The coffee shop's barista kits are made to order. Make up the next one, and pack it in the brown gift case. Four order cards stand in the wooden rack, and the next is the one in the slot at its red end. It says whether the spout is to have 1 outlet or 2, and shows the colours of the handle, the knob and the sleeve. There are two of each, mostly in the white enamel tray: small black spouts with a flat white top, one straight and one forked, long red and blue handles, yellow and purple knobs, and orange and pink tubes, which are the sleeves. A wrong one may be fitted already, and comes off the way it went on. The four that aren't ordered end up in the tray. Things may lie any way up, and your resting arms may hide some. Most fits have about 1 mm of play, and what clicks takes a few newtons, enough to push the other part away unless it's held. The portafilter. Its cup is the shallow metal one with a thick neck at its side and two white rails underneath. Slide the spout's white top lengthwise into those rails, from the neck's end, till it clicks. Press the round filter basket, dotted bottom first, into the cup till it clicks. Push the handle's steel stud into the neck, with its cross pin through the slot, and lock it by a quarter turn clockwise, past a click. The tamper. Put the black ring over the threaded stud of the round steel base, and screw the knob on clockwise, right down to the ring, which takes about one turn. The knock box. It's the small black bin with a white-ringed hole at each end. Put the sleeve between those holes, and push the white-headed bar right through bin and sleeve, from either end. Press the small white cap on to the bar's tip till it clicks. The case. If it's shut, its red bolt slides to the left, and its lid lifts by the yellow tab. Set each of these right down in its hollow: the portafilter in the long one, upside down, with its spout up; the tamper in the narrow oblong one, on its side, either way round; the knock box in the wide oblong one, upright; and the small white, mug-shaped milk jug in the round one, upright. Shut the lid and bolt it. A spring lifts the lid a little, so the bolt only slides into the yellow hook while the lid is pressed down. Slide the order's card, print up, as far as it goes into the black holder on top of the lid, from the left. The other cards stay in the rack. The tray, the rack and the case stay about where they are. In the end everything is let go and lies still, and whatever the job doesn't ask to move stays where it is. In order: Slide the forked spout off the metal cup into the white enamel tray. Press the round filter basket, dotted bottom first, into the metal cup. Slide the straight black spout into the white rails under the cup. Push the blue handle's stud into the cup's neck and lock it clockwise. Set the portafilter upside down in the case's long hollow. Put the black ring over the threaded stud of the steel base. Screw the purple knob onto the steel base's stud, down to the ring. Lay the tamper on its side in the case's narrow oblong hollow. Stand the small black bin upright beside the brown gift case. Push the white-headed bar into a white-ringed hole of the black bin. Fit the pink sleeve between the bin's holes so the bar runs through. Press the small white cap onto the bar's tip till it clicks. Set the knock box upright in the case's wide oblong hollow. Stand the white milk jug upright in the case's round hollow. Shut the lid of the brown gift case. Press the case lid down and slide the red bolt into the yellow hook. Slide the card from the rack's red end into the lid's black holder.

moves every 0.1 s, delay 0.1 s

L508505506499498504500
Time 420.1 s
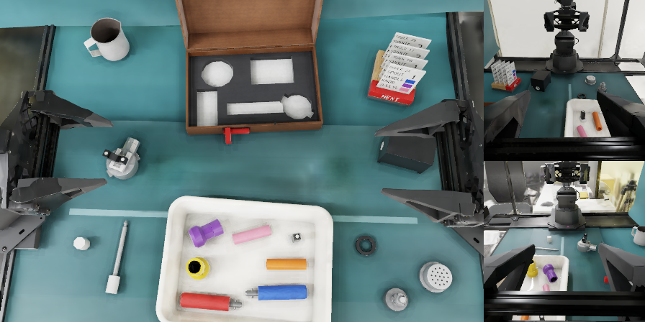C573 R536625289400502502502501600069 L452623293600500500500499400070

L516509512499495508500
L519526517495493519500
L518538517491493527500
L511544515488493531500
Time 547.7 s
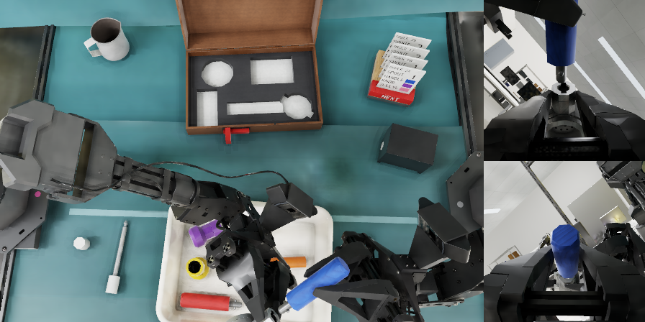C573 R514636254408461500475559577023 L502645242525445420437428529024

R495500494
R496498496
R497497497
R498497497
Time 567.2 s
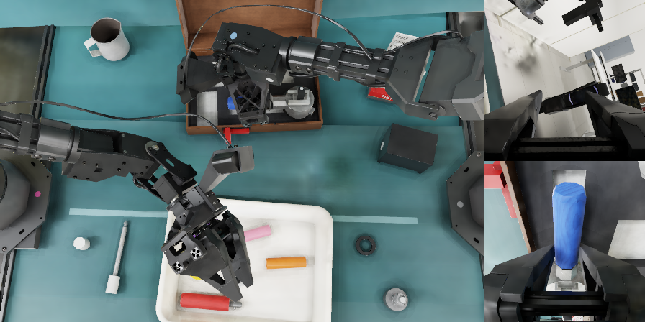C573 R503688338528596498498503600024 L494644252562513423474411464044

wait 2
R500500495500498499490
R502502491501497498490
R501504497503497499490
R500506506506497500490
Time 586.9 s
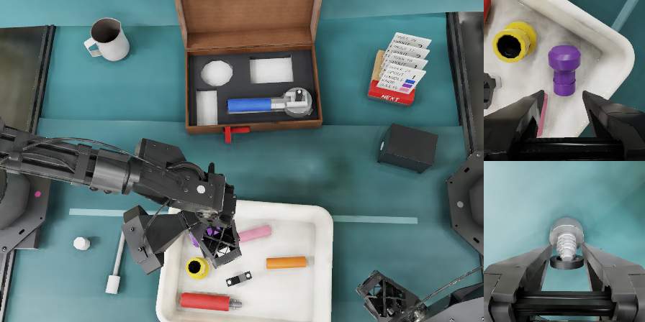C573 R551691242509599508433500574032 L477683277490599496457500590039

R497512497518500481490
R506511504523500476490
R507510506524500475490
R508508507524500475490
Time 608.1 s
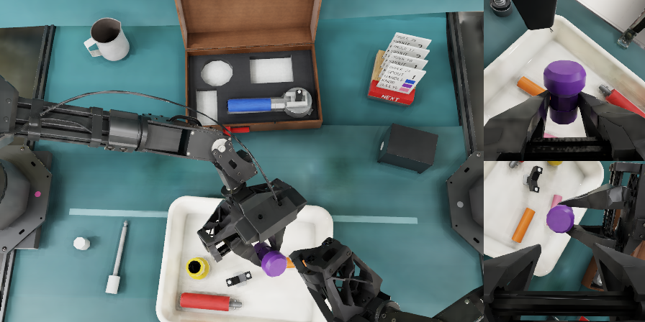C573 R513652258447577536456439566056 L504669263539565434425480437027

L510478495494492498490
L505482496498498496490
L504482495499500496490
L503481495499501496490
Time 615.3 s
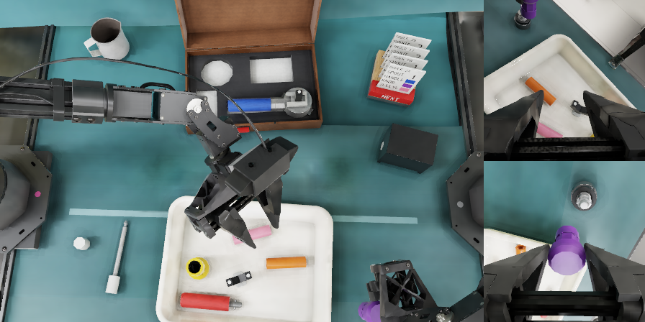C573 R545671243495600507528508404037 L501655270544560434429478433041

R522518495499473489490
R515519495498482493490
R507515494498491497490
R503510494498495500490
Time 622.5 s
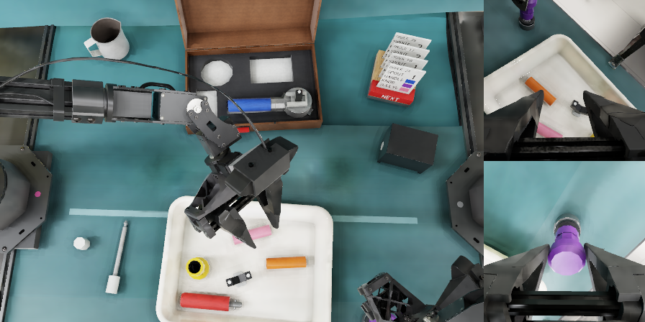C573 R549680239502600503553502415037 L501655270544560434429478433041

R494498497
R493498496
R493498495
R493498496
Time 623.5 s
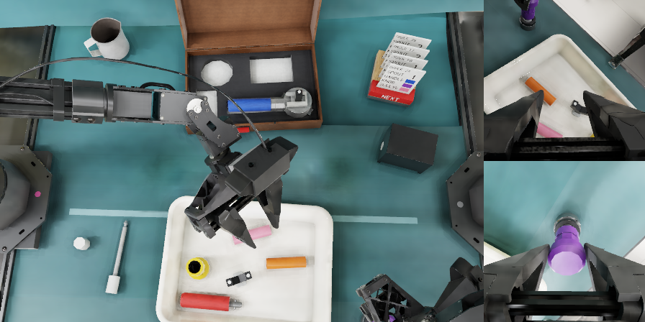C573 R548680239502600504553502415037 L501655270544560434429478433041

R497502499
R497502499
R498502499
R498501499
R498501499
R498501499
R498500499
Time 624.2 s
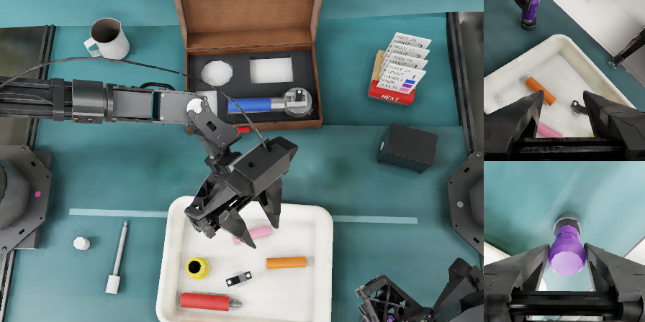C573 R548680238501600503553502415037 L501655270544560434429478433041

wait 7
R499501500500503500490
R499503500500507499490
R499503500500528500490
R499503500500547500490
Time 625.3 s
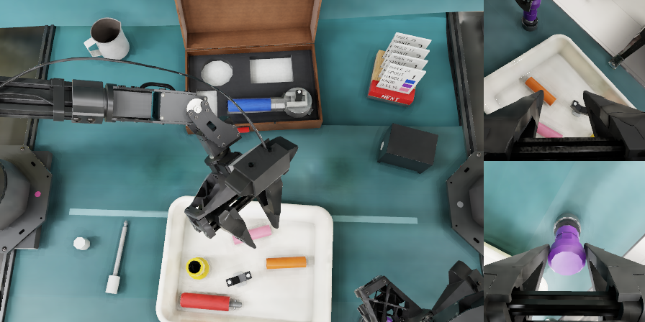C573 R547680238501600503541502409037 L501655270544560434429478433041

R500504501500556500490
R500504502499558500490
R500504502499558500490
R501505504500559499490
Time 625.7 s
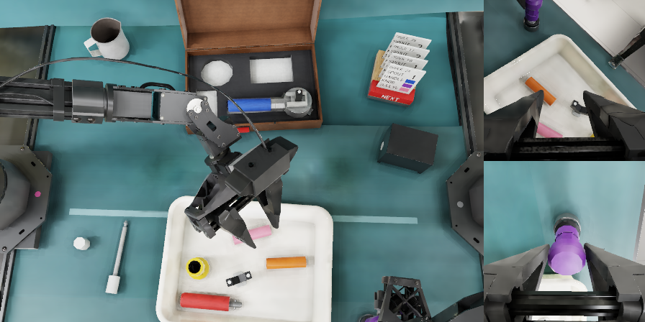C573 R546680237501600501469501405037 L501655270544560434429478433041

R502505504500559499490
R504505503500558498490
R504506503499559498490
R505505503499558498490
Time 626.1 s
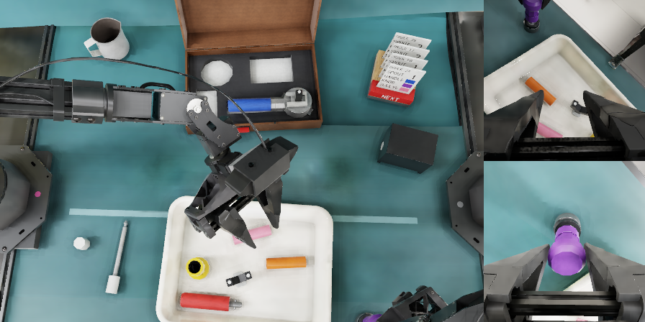C573 R546680237501600500412501452037 L501655270544560434429478433041

R505505503499558498490
R505505503499558498490
R505505503499559498490
R506505503500558498490
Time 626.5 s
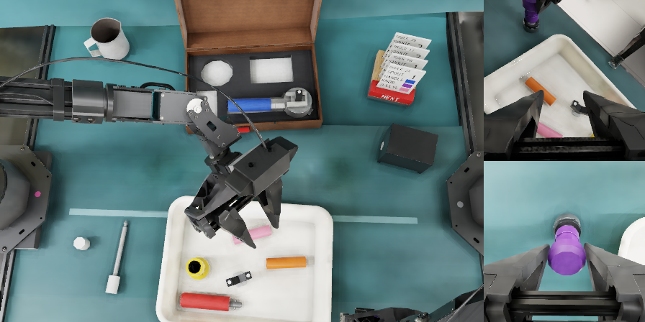C573 R545681237500600498403501526037 L501655270544560434429478433041

R506505503500558498490
R505505503500558499490
R505505502500557499490
R505505502499557499490
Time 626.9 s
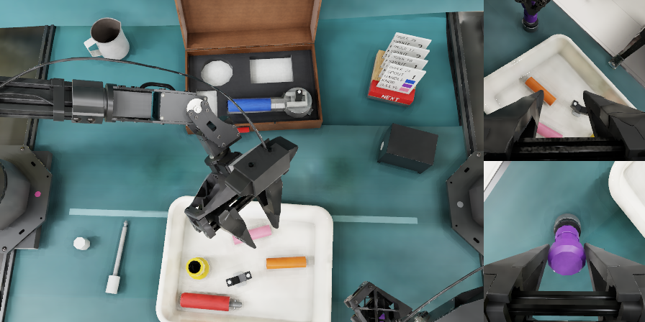C573 R545681237499600498449501586037 L501655270544560434429478433041

R506505501499557499490
R505505501500557499490
R505505501500557499490
R506506501500557499490
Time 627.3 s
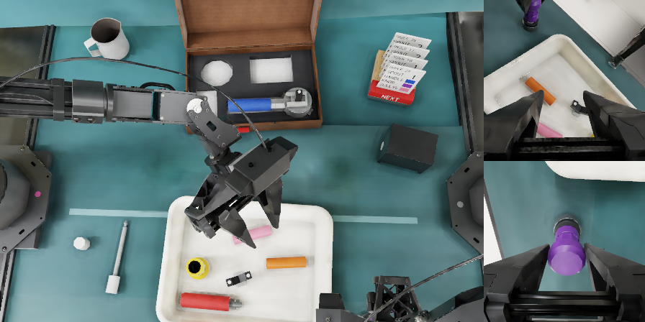C573 R545681237498600498523502597037 L501655270544560434429478433041

R506506501500556499490
R506505501500556499490
R506506501500556499490
R506506502501556499490
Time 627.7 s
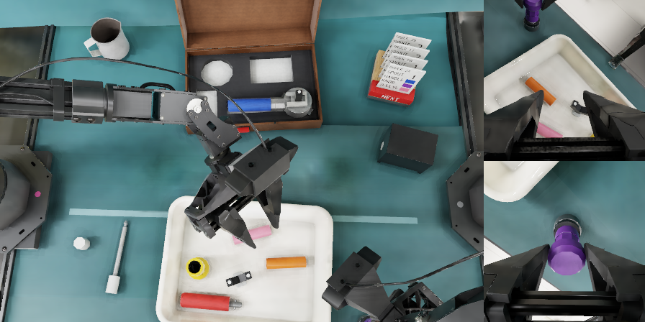C573 R545681237497600499584503555037 L501655270544560434429478433041

R506506502501556499490
R506506502501556498490
R506506502501557498490
R505505502501557499490
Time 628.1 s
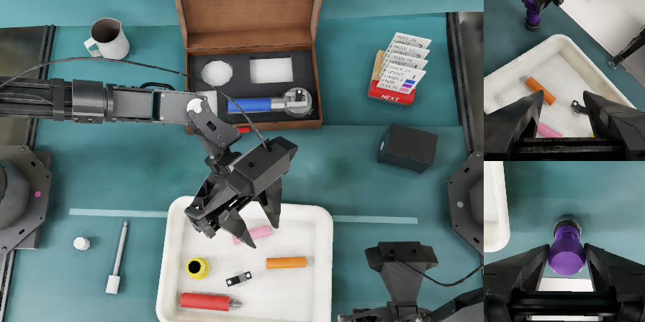C573 R546682237498600501598502482037 L501655270544560434429478433041

R505505502501553499490
R505505502501550499490
R505504502501530499490
R504504503501511498490
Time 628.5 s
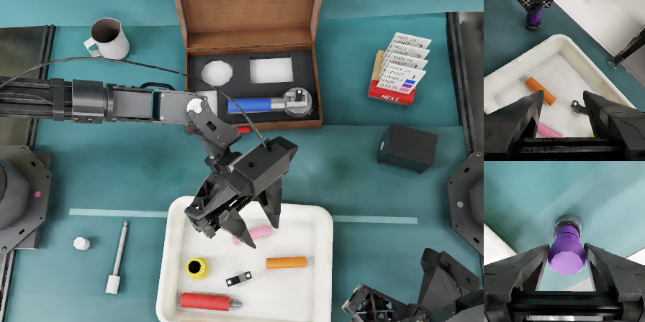C573 R546682237499600502571502429037 L501655270544560434429478433041

R504504503
R504504503
R504504503
R504504503
R503504503
R504504502
R503504503
R504504503
R504504503
R504504503
R504504503
R504504503
R504504502
R504504503
R504504503
R497489497498501502490 L499495496501501498506
R490474492495501506490 L499490492502502497506
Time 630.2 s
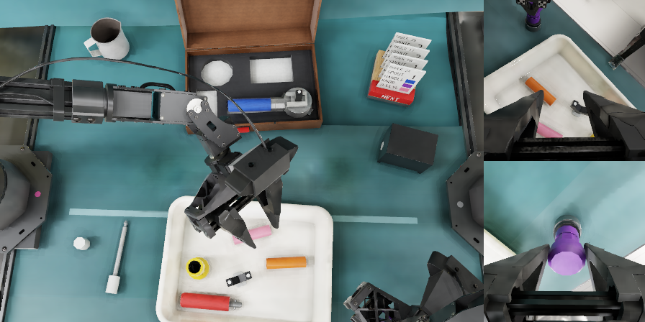C573 R546682237499600502570502429037 L501655270544560434429478433043

R485462498497501507490 L502494499506500495500
R483454505500500506490 L506499506510499494500
R473454520507494509490 L505501505508499496500
R462455531513489514490 L502501501504500498500
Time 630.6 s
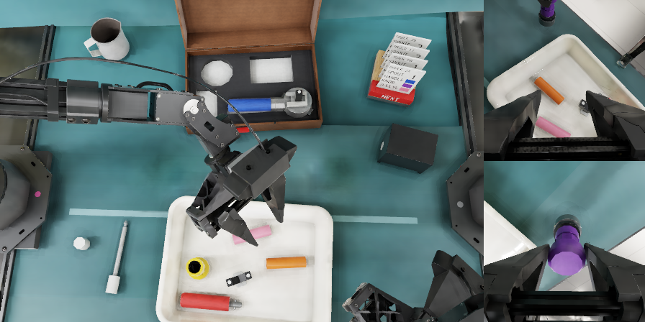C573 R541671238494600503571507430037 L503655273548563439430486430046

R458463542519486515490 L500498497
R458471548523486514490 L499498496
R455478550526484515490 L499498496
R450483549527482517490 L499498496
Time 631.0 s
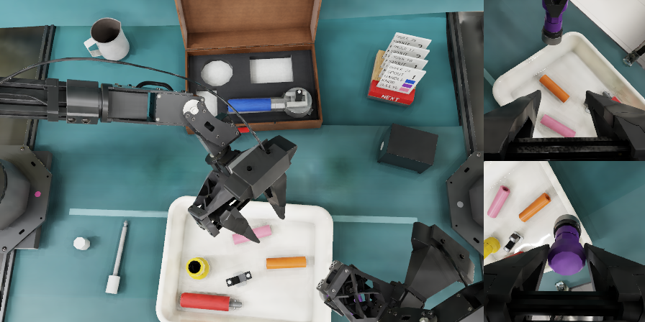C573 R527662253475593526579535450037 L503655273549563440430487430046

R449479536526481518490 L499498497
R452472524523479519490 L499498497
R469478512515485513490
R485487506507492507490
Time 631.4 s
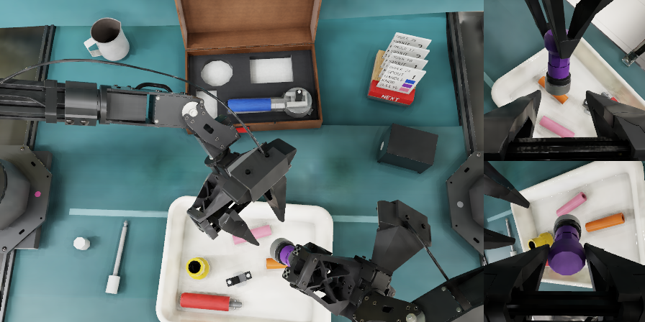C573 R512656262451578540577560478037 L503655272549563440429488430046

R495493504503497502490
R498496504503498501490
R498495504
R498496504
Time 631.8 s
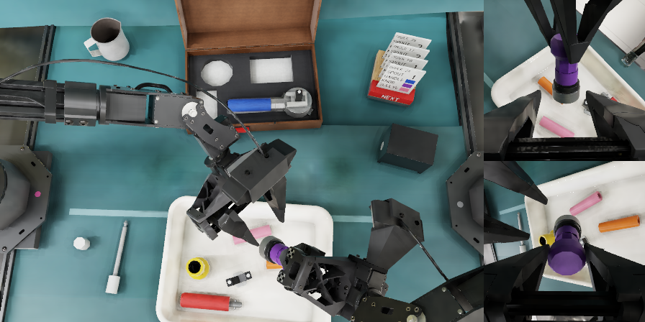C573 R510655262449576540577561481037 L503655272549563440429488430046

R499497503
R500498503
R500498502
R500498501
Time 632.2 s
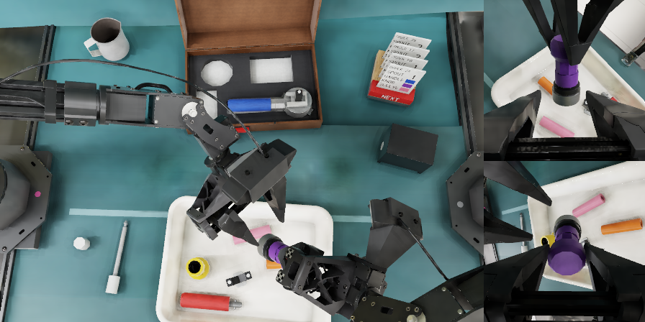C573 R510655263449575541577562483037 L503655272549563440429488430046

R500498500
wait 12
L499511490500502502500
L499520480500505504500
L504523478500504503500
L511523481500502500500
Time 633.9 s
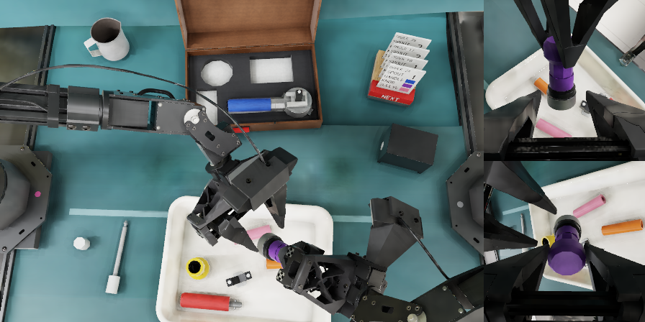C573 R510654263448575541577562483037 L502658267545564438427487433046

L514515490500499498500
L513510496500498498500
L510506499
L507505500500498500500
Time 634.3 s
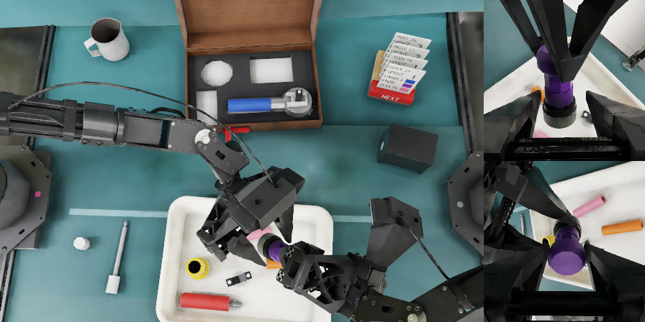C573 R510654263448575541577562483037 L506661265548563439428489431046

L504504499
L503505499
L502505498
L502505499
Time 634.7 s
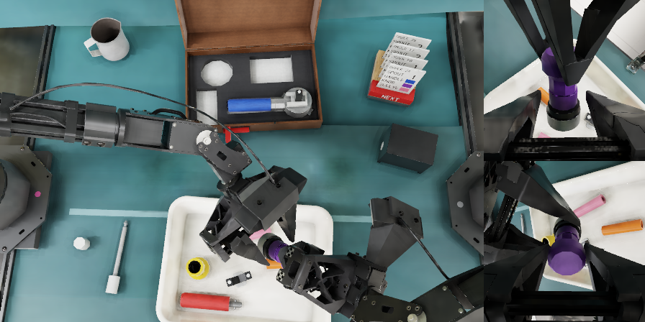C573 R510654263448575541577562483037 L507661265549563440429490431046

L502505499500500501460
L502504499500500501460
L501502499500500501469
L501501499500500500473
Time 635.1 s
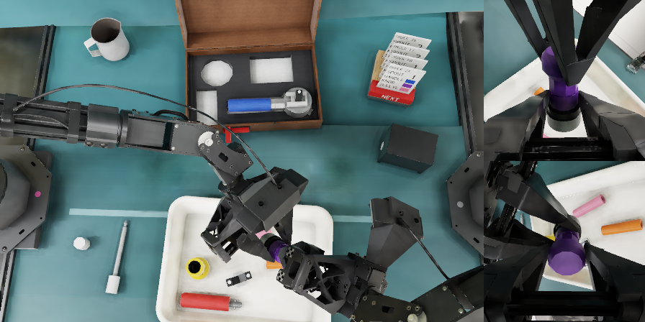C573 R510655263449575541577562482037 L507661265549563440429489431029

L500501499500500500473
L500501500500500500473
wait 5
R500499501500500500515
R500499501500500500515
R500499501500500500513
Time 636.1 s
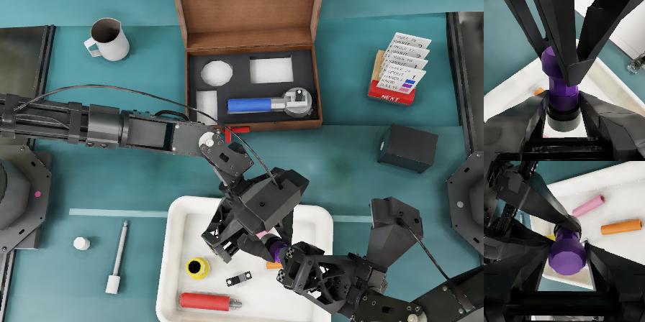C573 R510654263448575541576562483049 L507662265549564440429489431029

L499497500
R503492490498499501500 L499497500
R504483482496497503500 L499497500
R509477479497497503500
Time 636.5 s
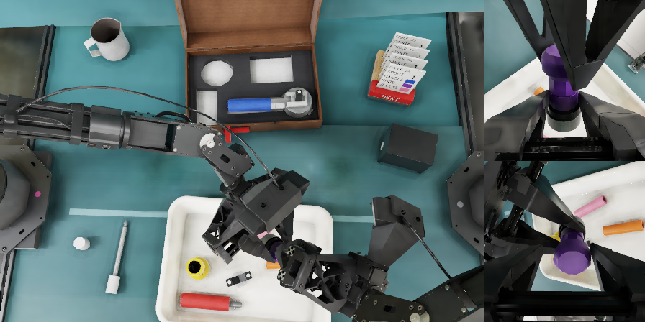C573 R511653263448575540576563482051 L507662264549563440429489431029

R514473477497497503500 L500498501
R515481487500500500500 L499499505499498501490
R514492498502503496500 L497499508498496503490
R509498501502503496500 L497499511491486510490
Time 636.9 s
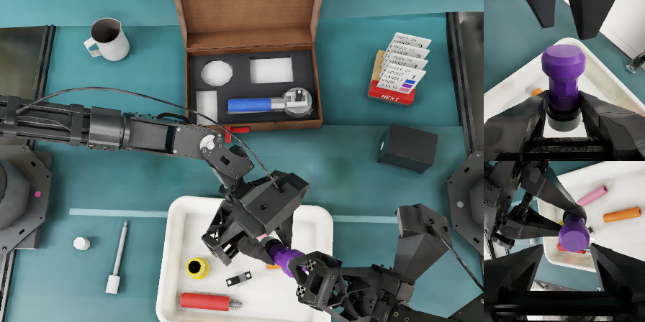C573 R515646259447574540575563482051 L507662264548564440429487430029

R504500498 L496499514485478517490
R498501499501499498500 L496498514482474519490
R495503501502498497500 L496497514481474519490
R493505504509489490500 L496497514481474519490
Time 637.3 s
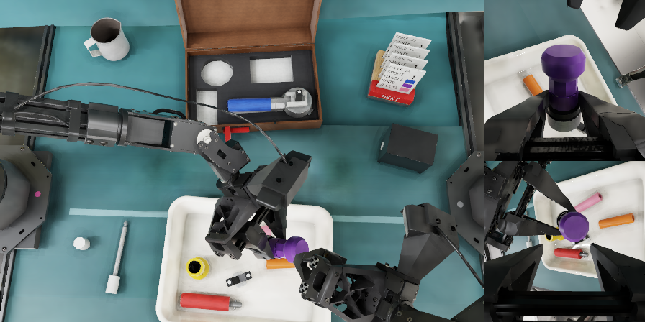C573 R516645260448575542577562484051 L506664267550563441458458420029

R491507506517480484500 L496496514481473519490
R491508507520475481500 L496497513481473519490
R491508506521473480500 L495497513481474519490
R491508507521473479500 L495498513480474519490
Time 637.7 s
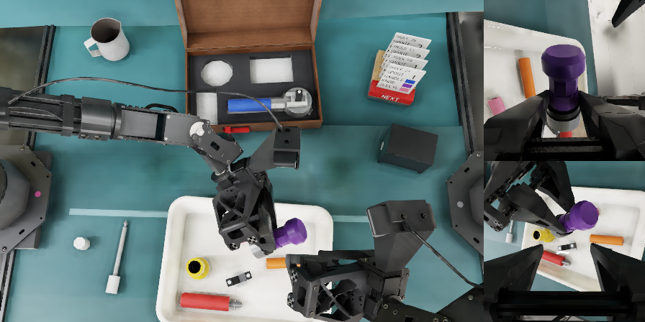C573 R513646263451575544587543522051 L505664270553562442500432426029

R491508507520474479500 L495498513480474519490
R491508508519474479500 L495499513480474519490
R491508508519474479500 L495499513480474518490
R491508508519474479500 L494499513480474518490
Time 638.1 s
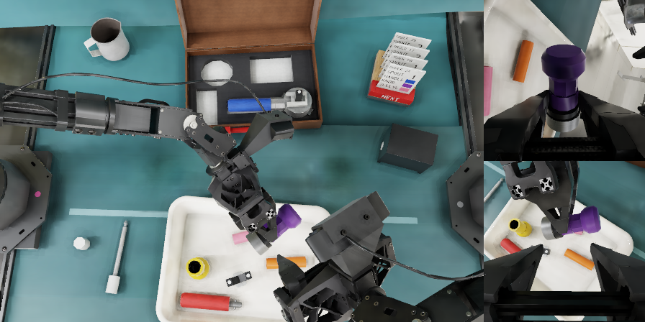C573 R511647266455576547579510561051 L503664274555562444539421452029

R491508507518474479500 L494499513480474518490
R491508507518474478500 L494499513479475518490
R491508508518474478500 L494500513479475518490
R492508508517474478500 L494501513479475518490
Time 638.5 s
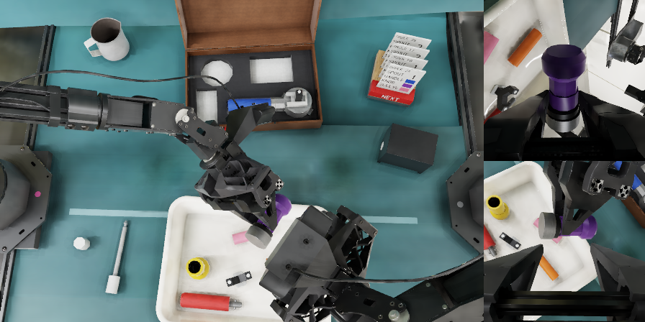C573 R508649270458576550550473582051 L502665277558561446568427491029

R491507508516474478500 L493501513479474518490
R491507508516474478500 L493501513479474518490
R491508508515474478500 L493501512478475518490
R492508509515474477500 L493502512478475518490
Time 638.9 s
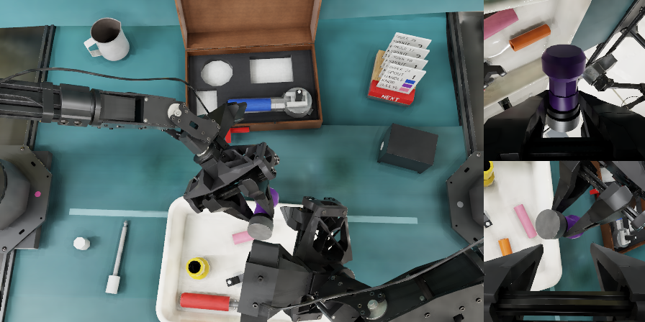C573 R506650274462576552507446584051 L500665280561561448579448532029

R492508508515474477500 L493502513478474517490
R494506505514475479500 L494501510479476516490
R496504500512475481500 L497500507480478515490
R498503498507485489500 L498500504488487509490
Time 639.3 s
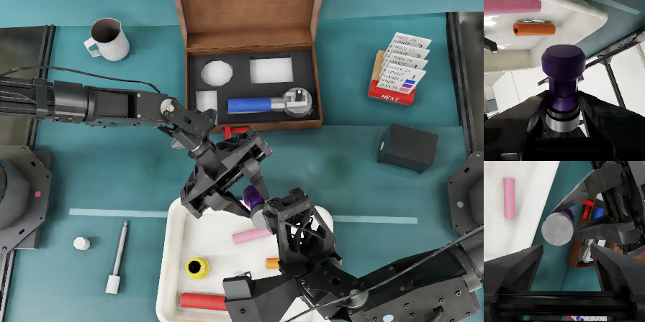C573 R504651277465576554462435566051 L499665282563560451572478566029

R498503497502495496500 L497501504495494504490
R498503497 L497500503
R499503497 L497501503
R498503497 L497501503
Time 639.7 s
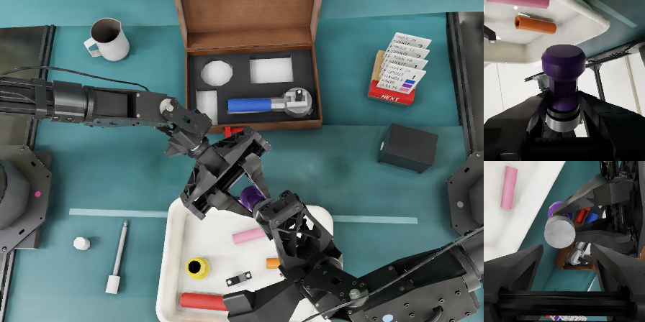C573 R504651277465576554456435562051 L500665283563560451570483570029

R498503497 L497501503
R499503497 L498500503
R499502498 L499500502
R500501498
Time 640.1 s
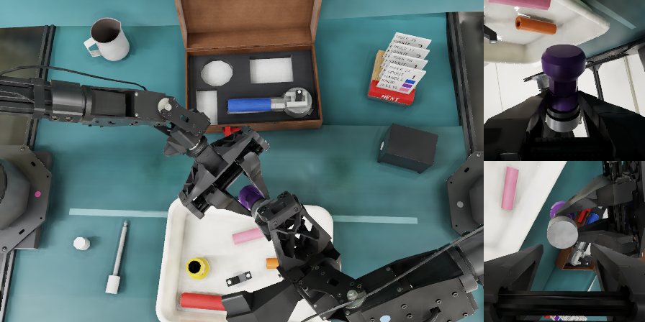C573 R504652276465576554456435563051 L499665283564560451569484570029

hold
hold
hold
R501509508501501497500
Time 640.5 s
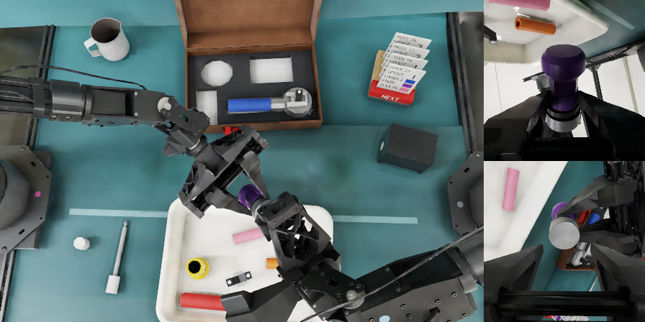C573 R504652276465576554457436563051 L499665283564560452569484570029

R503519516502503495500
R499523518501502497500
R495523516500500499500
R493516510499499501500
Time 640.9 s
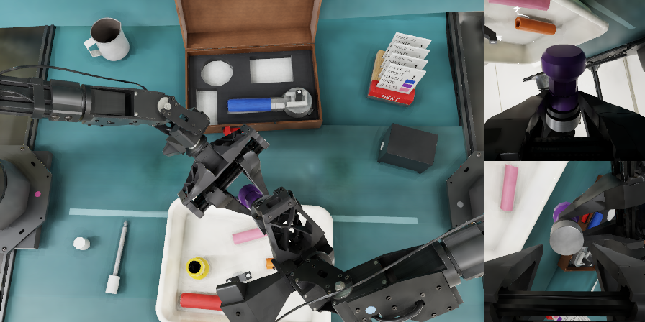C573 R502657280467577554457436564051 L499665283564560452569484570029

R494512506500498501500
R498508504
R500506504501499500500
R501504504
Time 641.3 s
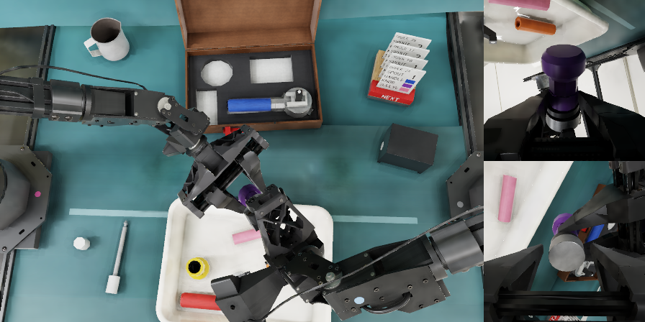C573 R500659280464577553457436564051 L499665283564560452569484570029

R502504504
R503504505
R504504505
R503503505501501499495
R503503505501501499495
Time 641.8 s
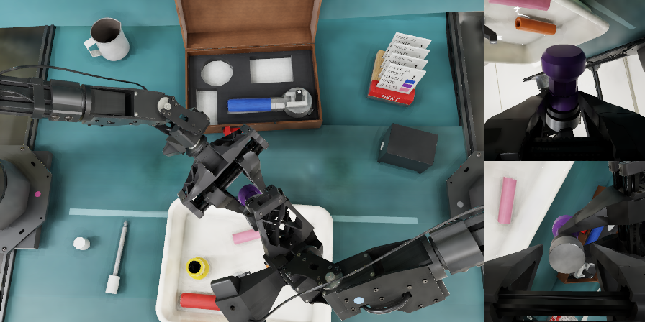C573 R500660280464577553457436563049 L499665283564560451569484570029

R503503503500501499492
R503502502500500499492
R501501501500500499492
R501500500500500500492
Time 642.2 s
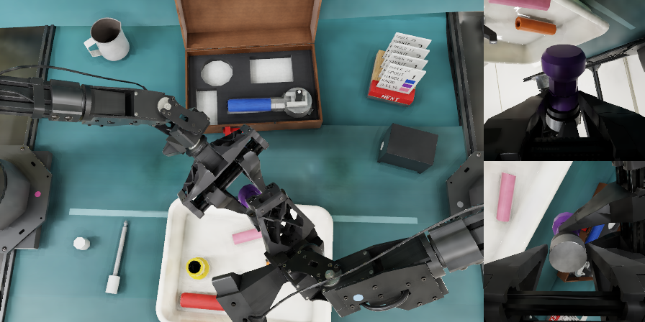C573 R500661281465577554457436563039 L499665283564560451569484570029

R500500499500500500492
R500500499500500500492
R500500499500500500495
R500500499500500500495
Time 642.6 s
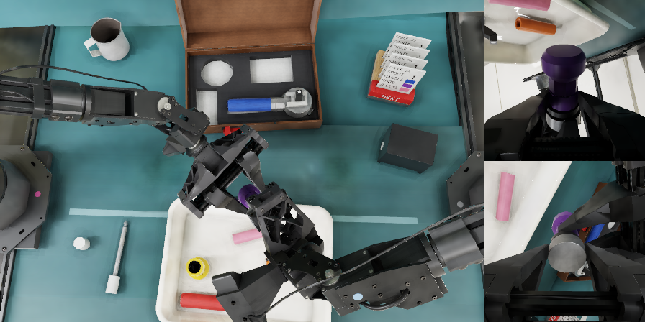C573 R500661281465577554457436563038 L499665283564560451569484570029

R500500499500500500506
hold
hold
hold
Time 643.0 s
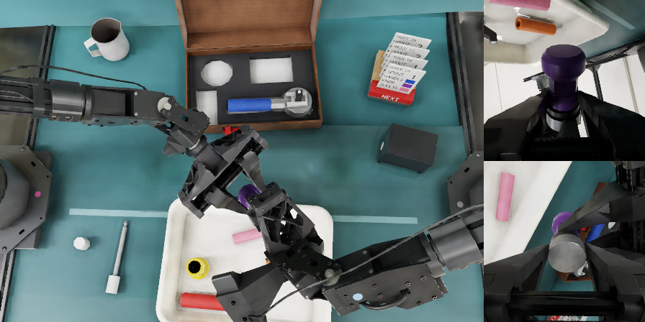C573 R500661281465577554457436563038 L499665283564560451569484570029

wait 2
R500500500498502502500
R500499500497505504500
R500500500489521515500
R500500500482536526500
R499500500478544531500
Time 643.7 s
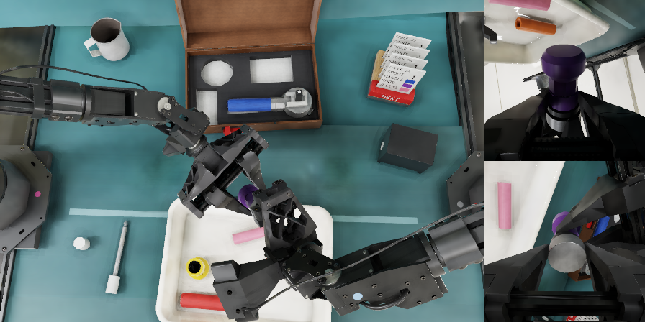C573 R500661281465577554486439578038 L499665283564560451569484570029

R499500500478546532500
R499500500478546532500
R499499500478545532500
R499500500478545532500
